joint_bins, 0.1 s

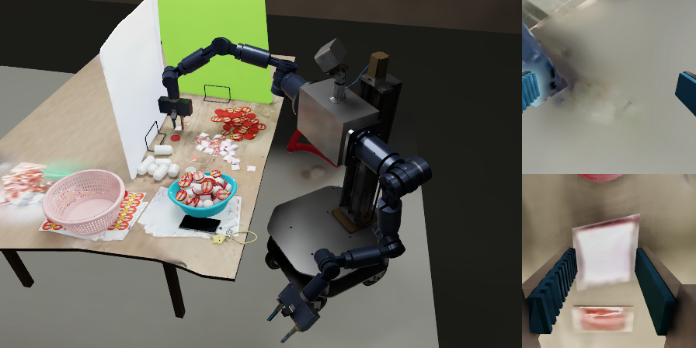R joints 15 49 106 45 151 -61 109, 523 -680 28, 0 0 -100, 77 -64 0, 38. L joints -77 -91 105 -102 20 45 -22, 567 424 -198, 73 2 -69, 2 -100 -1, 92. Torso joints 416. Base. Head -52 41. Camera 1004 1106 1266, -36 -67 -66, -88 47 0

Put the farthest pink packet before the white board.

127 128 128 129 128 129 128 93 128 128 128 128 128 128 128 254 128 128 128 128 128 128
